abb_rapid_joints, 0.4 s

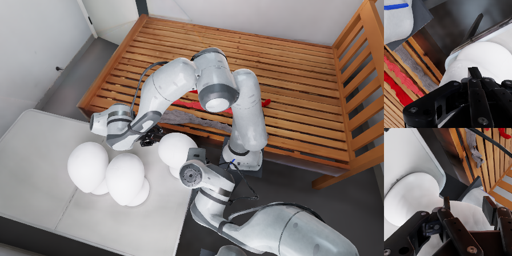R joints 21 19 -4 -112 -8 86 -121, 389 -215 393, -63 -36 -69, -36 -65 67, 45. L joints -8 -39 -61 -159 -74 137 25, 170 -101 400, 1 -40 -92, 58 75 -32, 0. Camera 117 213 1290, 13 -50 -86, -97 -26 0
T_ROB_R: MoveAbsJ [21.1,18.7,-3.5,-112.3,-8.3,85.8,-121.5], vmax, fine, tool0;
T_ROB_R: g_MoveTo 45.2;
T_ROB_L: MoveAbsJ [-8.4,-38.9,-61.3,-158.6,-74.1,137.3,24.6], vmax, fine, tool0;
T_ROB_L: g_MoveTo 0.0;

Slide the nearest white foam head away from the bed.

T_ROB_R: MoveAbsJ [21.1,18.5,-3.6,-113.1,-8.3,86.0,-121.2], vmax, fine, tool0;
T_ROB_R: g_MoveTo 45.0;
T_ROB_L: MoveAbsJ [-5.7,-38.3,-63.4,-157.6,-75.4,137.2,26.1], vmax, fine, tool0;
T_ROB_L: g_MoveTo 0.1;
